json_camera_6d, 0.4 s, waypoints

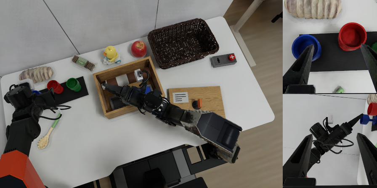R -124 -24 672, -93 -36 4, -3 18 98, 62. L -410 -9 776, -23 -46 86, 95 -30 9, 67. Camera 855, 0 -27 -96
{"right": {"position": [-0.124, -0.024, 0.672], "rotation": [0.362, -0.915, 0.179, -0.029, 0.181, 0.983], "gripper": 0.062}, "left": {"position": [-0.410, -0.009, 0.776], "rotation": [-0.220, -0.834, -0.506, 0.949, -0.302, 0.087], "gripper": 0.067}}

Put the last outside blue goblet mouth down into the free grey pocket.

{"right": {"position": [-0.124, -0.024, 0.673], "rotation": [0.361, -0.915, 0.179, -0.029, 0.181, 0.983], "gripper": 0.062}, "left": {"position": [-0.456, 0.021, 0.774], "rotation": [-0.276, -0.823, -0.497, 0.924, -0.370, 0.100], "gripper": 0.068}}
